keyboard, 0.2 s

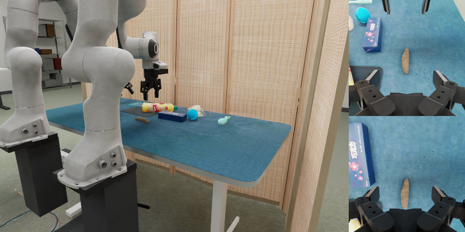R -121 257 1223, 0 100 0, -55 0 -84, 85. L -274 255 1327, 58 70 -42, -58 0 -82, 85. Camera 400, 0 28 96, 100 0 0

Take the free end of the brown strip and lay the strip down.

esc
